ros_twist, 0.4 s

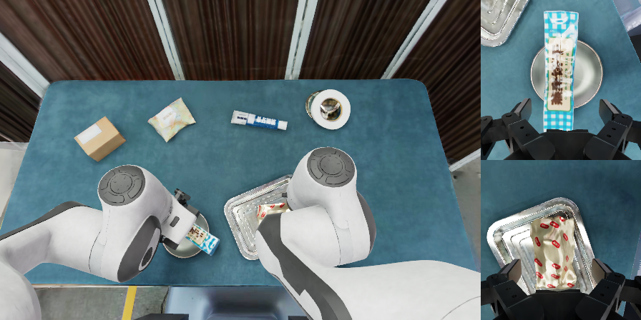R 354 -152 116, 1 0 -100, -100 -5 -1, 85. L 323 161 101, 0 0 -100, -86 51 0, 85. Camera 195 -28 834, 38 2 -92, 2 -100 -2

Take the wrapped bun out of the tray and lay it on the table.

right_twist: {linear: {x: 0.001, y: 0.004, z: -0.031}, angular: {x: 0.00, y: 0.00, z: 0.00}}
right_gripper: {position: 0.085}
left_twist: {linear: {x: 0.000, y: 0.001, z: -0.008}, angular: {x: 0.00, y: 0.00, z: 0.00}}
left_gripper: {position: 0.085}
